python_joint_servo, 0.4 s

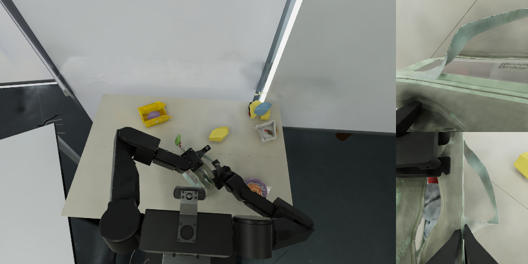R joints -16 43 52 -129 -36 -18 55, 320 -94 145, 52 50 -70, 70 -72 0, 3. L joints 75 -14 -113 110 63 57 -70, 388 21 119, 35 6 -94, -70 -65 -30, 57. Camera -92 -28 1243, 50 2 -86, 7 -100 1
right.servo_j([-0.282, 0.748, 0.902, -2.250, -0.624, -0.322, 0.959])
right.gripper.move(0.003)
left.servo_j([1.311, -0.249, -1.965, 1.911, 1.107, 0.989, -1.226])
left.gripper.move(0.057)

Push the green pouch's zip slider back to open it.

right.servo_j([-0.282, 0.747, 0.902, -2.250, -0.625, -0.325, 0.959])
right.gripper.move(0.000)
left.servo_j([1.321, -0.236, -2.017, 1.858, 1.116, 0.988, -1.209])
left.gripper.move(0.058)
